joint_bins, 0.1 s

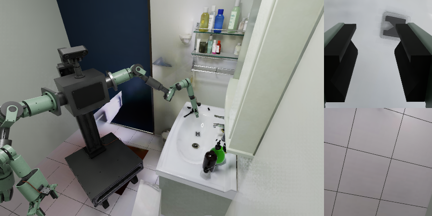R joints 128 -60 -71 -118 46 142 -15, 507 -447 103, 29 3 -96, 63 -76 17, 75. L joints 59 52 -88 -101 -34 118 -68, 565 678 79, 21 24 -95, 73 -68 -1, 26. Torso joints 506. Base. Camera 1149 -345 927, -58 59 -56, 71 70 0

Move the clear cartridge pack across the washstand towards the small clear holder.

128 128 128 128 128 128 128 255 128 131 139 132 135 123 129 227 128 128 128 128
